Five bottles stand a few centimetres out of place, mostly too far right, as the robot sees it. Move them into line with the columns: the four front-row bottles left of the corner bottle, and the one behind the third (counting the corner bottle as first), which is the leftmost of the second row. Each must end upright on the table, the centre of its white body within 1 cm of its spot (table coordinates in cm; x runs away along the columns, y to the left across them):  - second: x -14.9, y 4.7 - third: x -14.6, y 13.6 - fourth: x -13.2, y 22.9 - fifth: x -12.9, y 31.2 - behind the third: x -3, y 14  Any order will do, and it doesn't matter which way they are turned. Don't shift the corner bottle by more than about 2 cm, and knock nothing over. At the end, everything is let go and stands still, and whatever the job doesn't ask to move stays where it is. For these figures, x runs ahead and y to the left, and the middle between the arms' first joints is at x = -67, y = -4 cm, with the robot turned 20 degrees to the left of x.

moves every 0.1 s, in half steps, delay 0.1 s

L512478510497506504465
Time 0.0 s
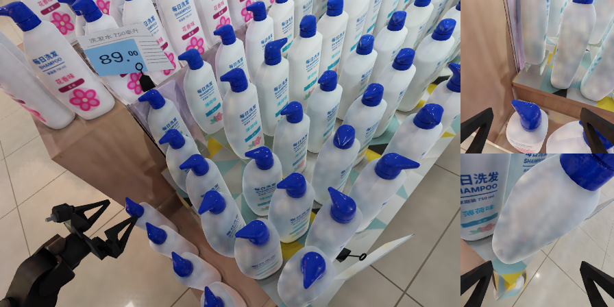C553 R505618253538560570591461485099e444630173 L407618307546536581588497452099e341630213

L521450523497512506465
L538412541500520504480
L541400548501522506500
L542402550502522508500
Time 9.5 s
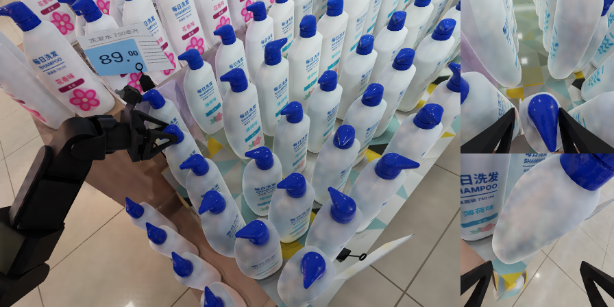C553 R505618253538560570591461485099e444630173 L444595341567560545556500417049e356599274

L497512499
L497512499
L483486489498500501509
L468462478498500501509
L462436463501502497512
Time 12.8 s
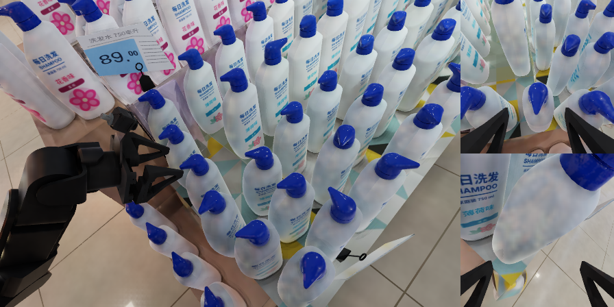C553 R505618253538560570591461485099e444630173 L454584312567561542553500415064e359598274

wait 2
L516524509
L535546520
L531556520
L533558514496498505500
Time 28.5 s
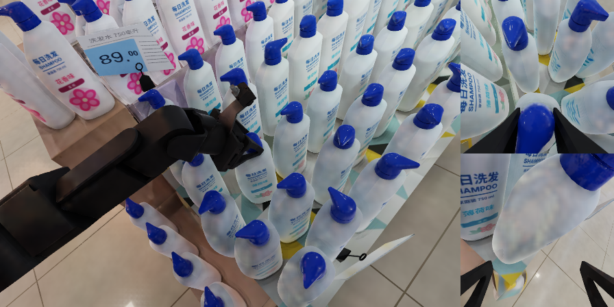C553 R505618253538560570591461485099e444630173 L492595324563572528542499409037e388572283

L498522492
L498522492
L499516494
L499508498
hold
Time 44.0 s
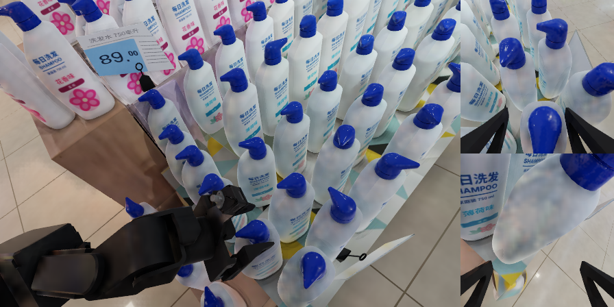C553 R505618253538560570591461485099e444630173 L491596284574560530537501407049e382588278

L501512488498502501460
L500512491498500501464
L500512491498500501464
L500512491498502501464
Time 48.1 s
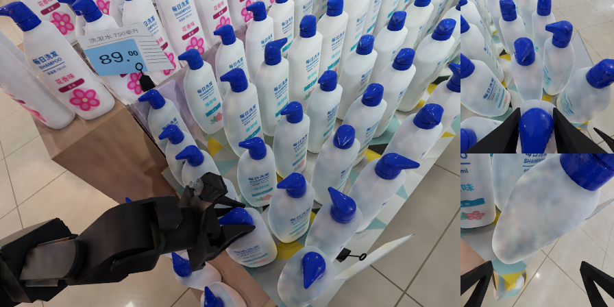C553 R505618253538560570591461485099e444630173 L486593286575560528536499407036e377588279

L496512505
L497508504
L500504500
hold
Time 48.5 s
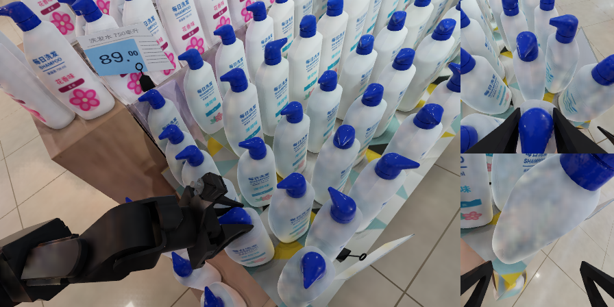C553 R505618253538560570591461485099e444630173 L485595287574561529537500407036e376589279

hold
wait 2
L501486497
L501470497
L507468492
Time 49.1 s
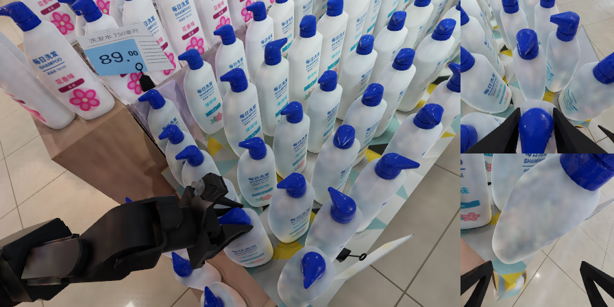C553 R505618253538560570591461485099e444630173 L484596287572563528536499407036e376589279

L515464490
L516476487504502495490
L511486487
L506492494
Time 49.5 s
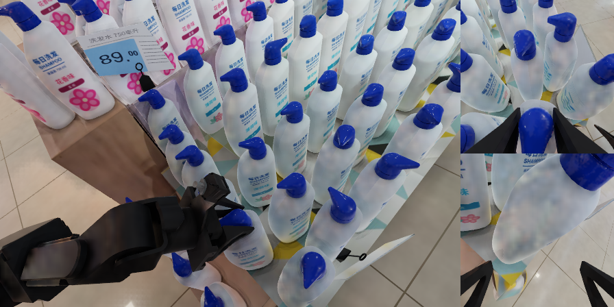C553 R505618253538560570591461485099e444630173 L485594286573563527536499407036e377588279

L505496497
L503502496
L503506496
L501504497
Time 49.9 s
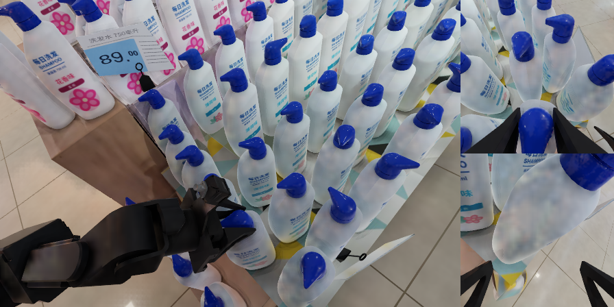C553 R505618253538560570591461485099e444630173 L486595285573562528536499407036e377588279

hold
L501496502
L501496502
L501496502
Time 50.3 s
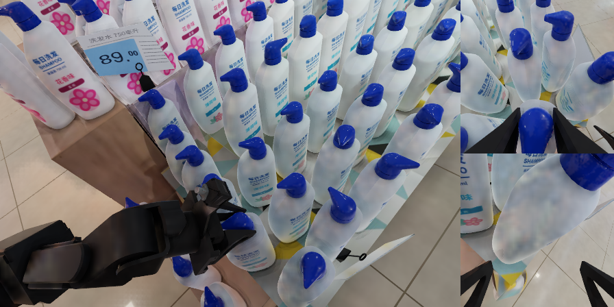C553 R505618253538560570591461485099e444630173 L486595285573562528536499407036e377589279

hold
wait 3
L502498499500500500514
L502498499500500500514
L502498499500500500513
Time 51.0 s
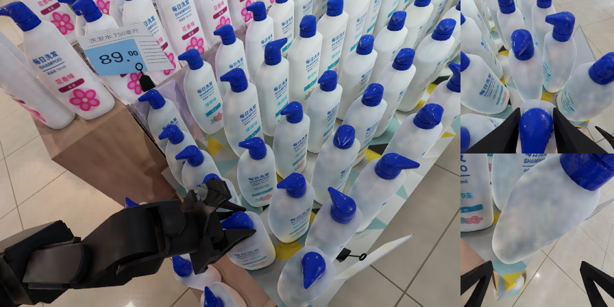C553 R505618253538560570591461485099e444630173 L486594285574560529536500407047e377589279

L498510501
L495514503
L495514503
L496512502
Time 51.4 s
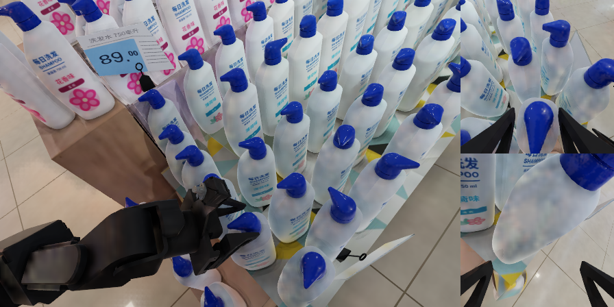C553 R505618253538560570591461485099e444630173 L487593285575560528536500407049e377588279

L479488495498500501509
L462462488498500501509
L453440484501502497512
L453428484503502496508
L453424484
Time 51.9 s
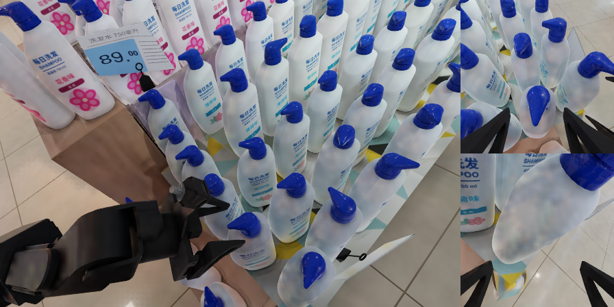C553 R505618253538560570591461485099e444630173 L479586282573563528536499407064e374587281

L454424481
L472452490
L489478497
L496496500
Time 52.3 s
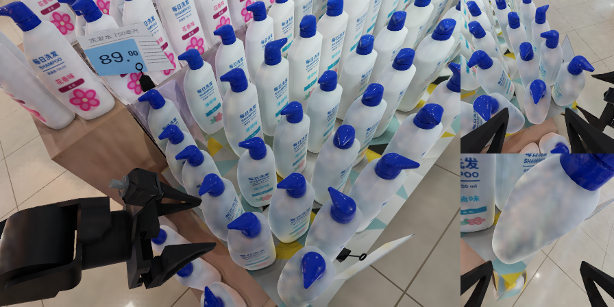C553 R505618253538560570591461485099e444630173 L473577280574561528535500406064e372584283

L496498502
L496498502
L496498502
L496498502
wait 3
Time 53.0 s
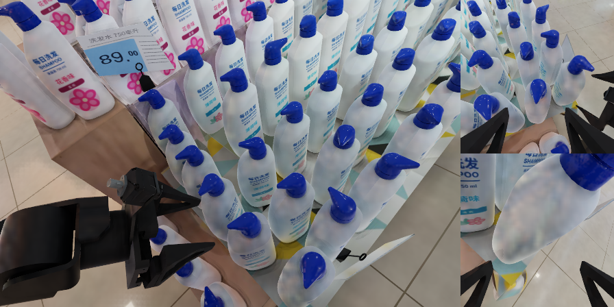C553 R505618253538560570591461485099e444630173 L473577280574561528535500406064e371584283

hold
hold
hold
hold
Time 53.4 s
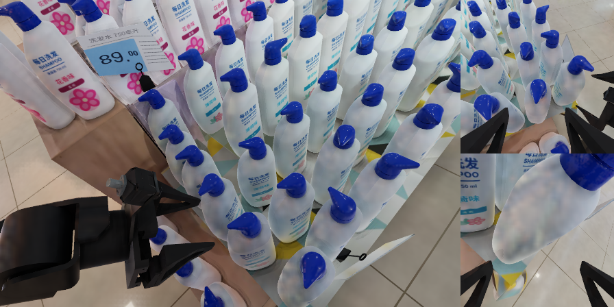C553 R505618253538560570591461485099e444630173 L473577280574561528535500406064e371584283

hold
hold
hold
hold
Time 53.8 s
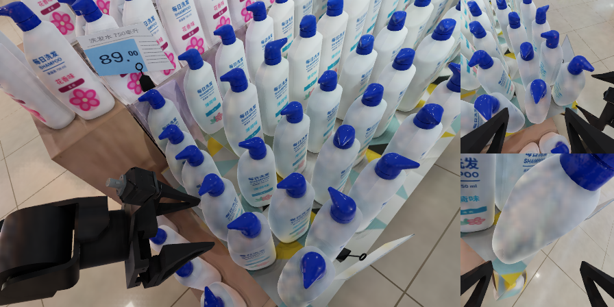C553 R505618253538560570591461485099e444630173 L473577280574561528535500406064e371584283

hold
hold
hold
hold
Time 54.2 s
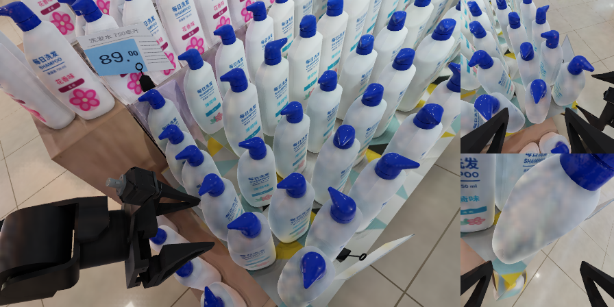C553 R505618253538560570591461485099e444630173 L473577280574561528535500406064e371584283

done
